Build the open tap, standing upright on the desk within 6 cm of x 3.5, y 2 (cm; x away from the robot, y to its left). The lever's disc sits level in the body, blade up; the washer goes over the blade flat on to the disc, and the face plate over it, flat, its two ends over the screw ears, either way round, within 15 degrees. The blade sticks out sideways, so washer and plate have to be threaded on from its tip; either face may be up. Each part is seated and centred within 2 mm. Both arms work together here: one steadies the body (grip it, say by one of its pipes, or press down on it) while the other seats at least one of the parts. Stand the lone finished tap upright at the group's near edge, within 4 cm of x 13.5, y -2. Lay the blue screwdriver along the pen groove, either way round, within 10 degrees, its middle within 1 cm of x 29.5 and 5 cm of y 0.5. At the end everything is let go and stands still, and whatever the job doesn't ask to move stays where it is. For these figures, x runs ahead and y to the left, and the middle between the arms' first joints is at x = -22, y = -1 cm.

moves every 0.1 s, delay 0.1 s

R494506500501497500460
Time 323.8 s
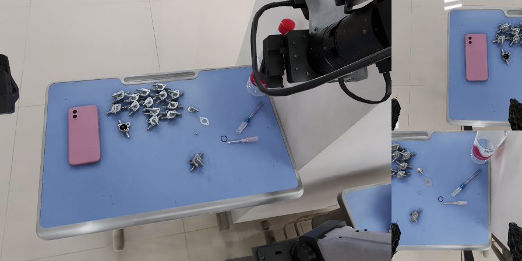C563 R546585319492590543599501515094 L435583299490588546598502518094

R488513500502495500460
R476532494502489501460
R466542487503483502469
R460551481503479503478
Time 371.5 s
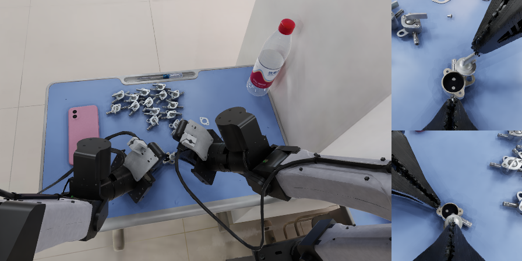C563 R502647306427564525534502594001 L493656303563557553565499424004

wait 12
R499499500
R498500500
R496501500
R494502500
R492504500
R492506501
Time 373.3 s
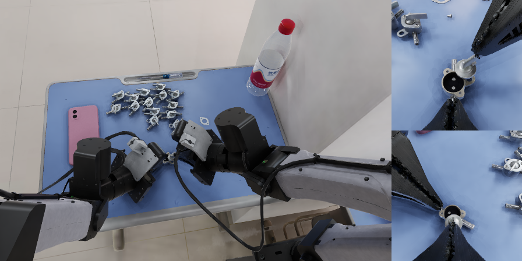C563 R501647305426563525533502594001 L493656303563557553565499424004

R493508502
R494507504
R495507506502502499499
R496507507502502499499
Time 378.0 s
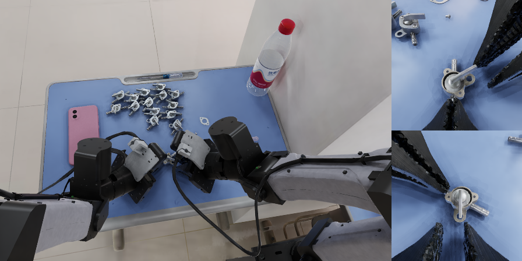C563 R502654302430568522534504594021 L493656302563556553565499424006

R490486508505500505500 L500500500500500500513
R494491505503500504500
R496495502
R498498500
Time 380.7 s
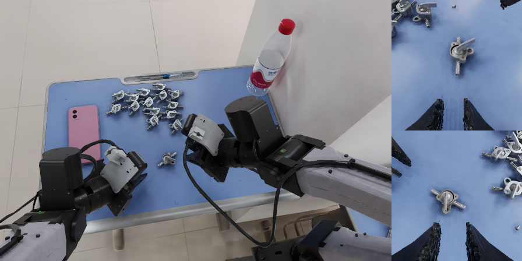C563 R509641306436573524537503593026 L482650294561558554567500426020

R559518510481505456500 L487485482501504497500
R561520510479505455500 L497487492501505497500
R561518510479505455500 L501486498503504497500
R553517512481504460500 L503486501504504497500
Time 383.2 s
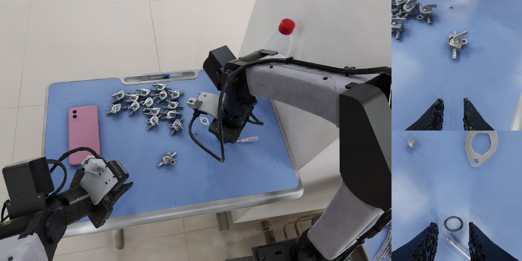C563 R532655322501600498549501587029 L477646289564556553565498424020

hold
R499500500
R499500501
R500502501
R500504501
R500506501
R500507503
R499506505
R498505507
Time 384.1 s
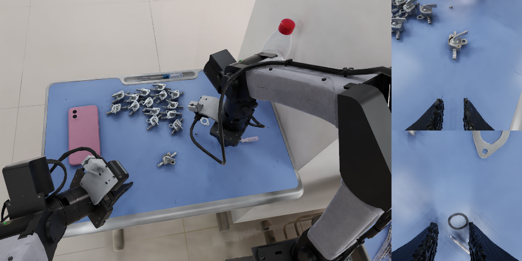C563 R533656320502600496549502587029 L477646289564556553565498424020

R497504507
R496504507
R497503507
R496503507
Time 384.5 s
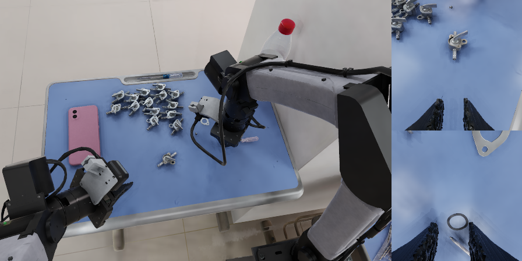C563 R533656320502600497550502587029 L477646289564556553565498424020

R497503506
R497502506
R498503505
R497502505
R498502505501500501495
R498503505501500501495
R497502505501500501494
R497502504501500501494
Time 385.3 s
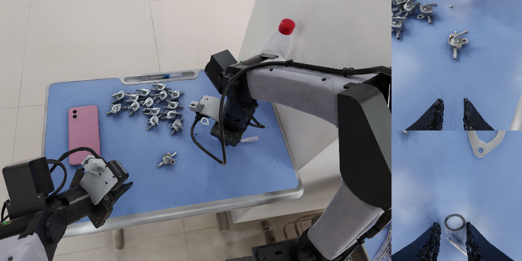C563 R533657321502600497550501587024 L477646289563556553565498424020

R497502503501499501494
R496502502500499501494
R496502501500499501494
R496502501500500501494
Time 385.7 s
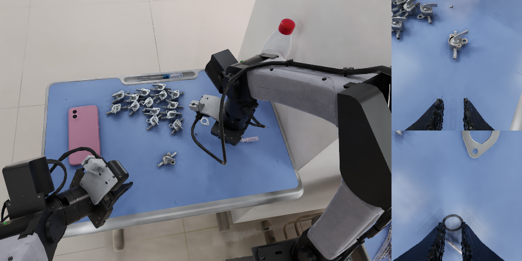C563 R534657321502600498550500587016 L477646289563556553565498424020

R497502500499500501494
R497502500499500501495
R497502500500500501495
R497502500499500501507
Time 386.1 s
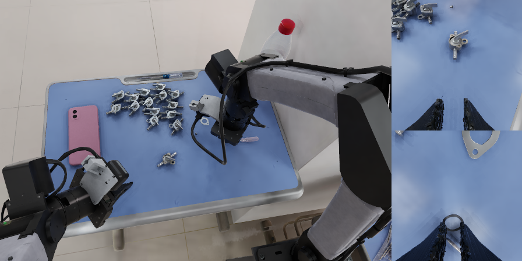C563 R534657321502600498550500587015 L477646289563556553565498424020

R497502500
R497502500
R497502500
R497502500
R497502500
R497502500
R497502500
R497502500499500501514
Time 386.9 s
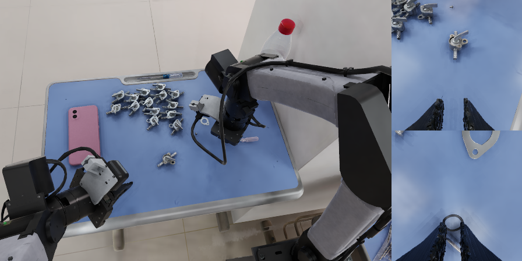C563 R534657321502600498550500587015 L477646289563556553565498424020

R497501500499500501510
R497500501499500501505
R497499501
R496499501
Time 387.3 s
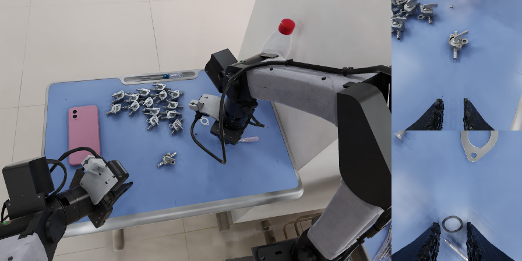C563 R533657322502600499549500587025 L477646289563556553565498424020

R496499502
R496499502
R496499502
R496500502
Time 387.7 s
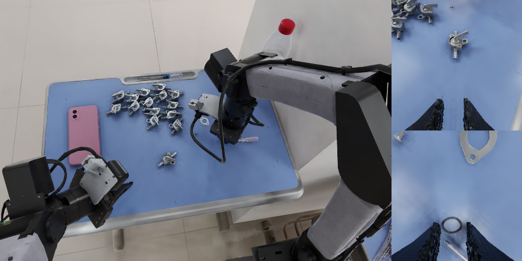C563 R533657322502600498549500587025 L477646289563556553565498424020

R496501502
R497501501
R497502500
R497502500
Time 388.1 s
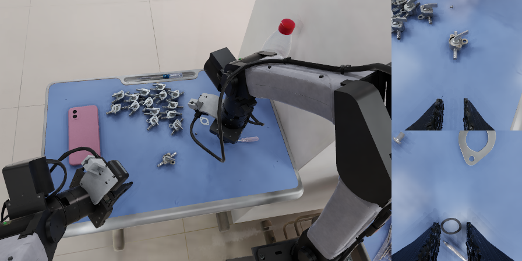C563 R533657322502600498549501587025 L477646289563556553565498424020

R497502500
R497502500
R498502500
R498502500
R497502500
R497502500
R497502500
R497502500500500501495
R497502500500500501495
R497502499500500501494
R498502499499500501494
R498502498499500501494
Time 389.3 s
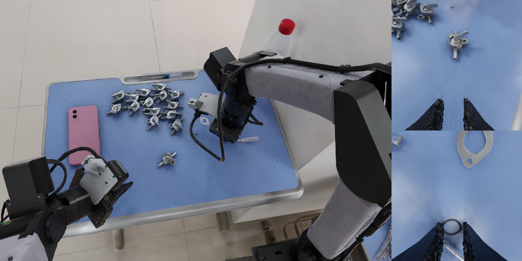C563 R533657323502600499549500587018 L477646289563556553565498424020

R499502498499500500494
R499502498499500500494
R499502498499500500495
R499502498499500500495
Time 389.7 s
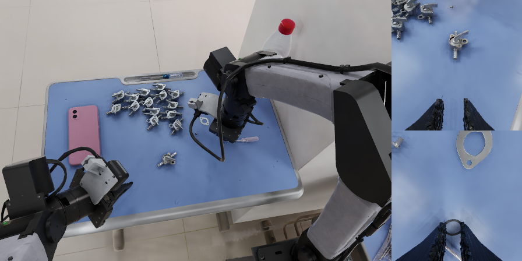C563 R533657323502600499549500587015 L477646289563556553565498424020

R499502498499500500507
R499502498
R499502498
R499502498
